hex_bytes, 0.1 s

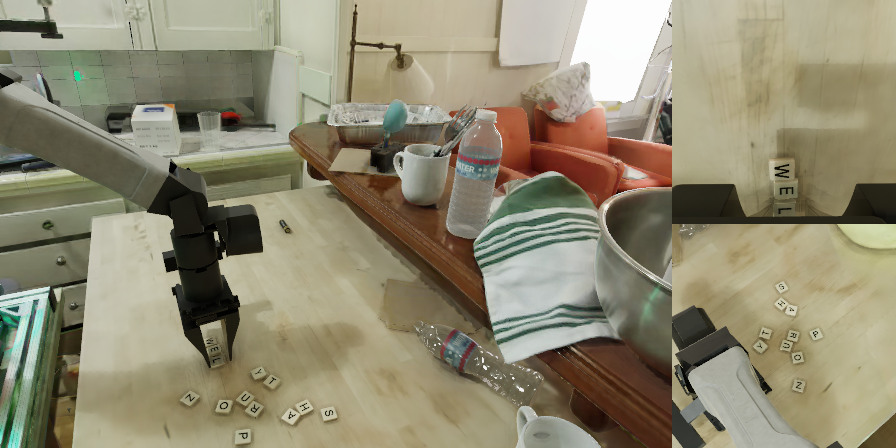R -159 469 461, 7 100 -4, 90 -4 43, 28. Camera 482, 2 46 89, 100 -4 0

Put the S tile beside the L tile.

80080F7C87D17F98019E7
